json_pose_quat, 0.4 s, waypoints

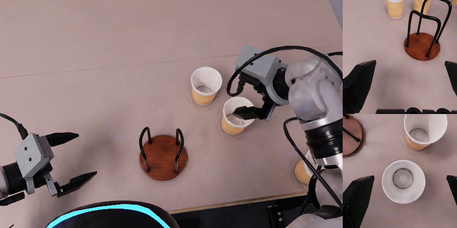R 320 -225 136, 29 41 -87, 80 -59 -1, 82. L 246 104 127, 34 -84 -43, -93 -38 2, 81. Camera 70 -41 678, 39 -6 -92, -14 -99 0
{"right": {"position": [0.320, -0.225, 0.136], "rotation": [0.121, -0.863, -0.434, -0.229], "gripper": 0.082}, "left": {"position": [0.246, 0.104, 0.127], "rotation": [0.303, 0.705, -0.467, 0.440], "gripper": 0.081}}

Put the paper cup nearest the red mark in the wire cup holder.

{"right": {"position": [0.309, -0.220, 0.141], "rotation": [0.118, -0.850, -0.473, -0.200]}, "left": {"position": [0.247, 0.105, 0.128], "rotation": [0.303, 0.704, -0.467, 0.440], "gripper": 0.082}}
